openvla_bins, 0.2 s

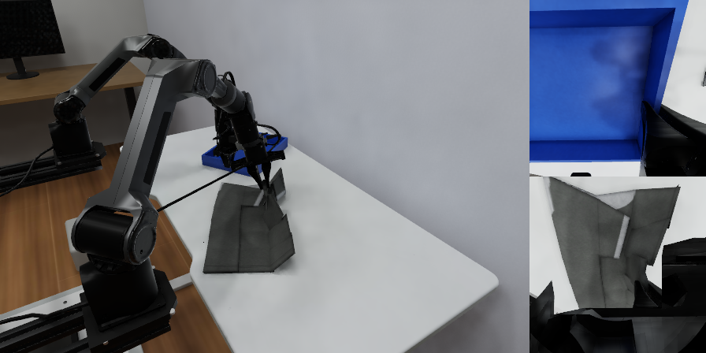R -1 18 959, 24 85 47, 97 -21 -11, 12. L -126 -45 1222, -1 86 51, -44 45 -78, 8. Camera 602, 0 -87 -50

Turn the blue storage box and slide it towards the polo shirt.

112 135 132 128 135 119 0 136 131 122 128 110 116 0
